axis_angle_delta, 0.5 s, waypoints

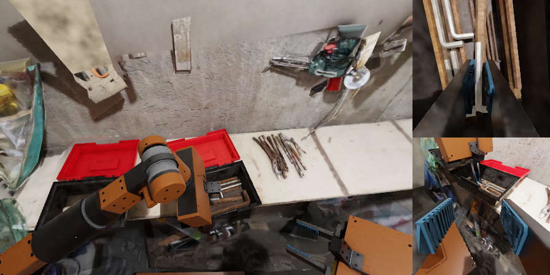R 318 -276 121, 51 74 -43, 82 -57 1, 49. L 428 -92 35, 4 -31 -95, -99 -11 0, 9. Camera 253 -85 566, 59 -1 -81, -1 -100 0

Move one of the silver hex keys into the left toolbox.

right position: 0.0 0.0 0.0; rotation: -0.23 0.96 -0.15 0.1; gripper: 5.0
left position: 0.1 -0.1 0.0; rotation: -0.72 -0.69 -0.11 0.2; gripper: 2.4
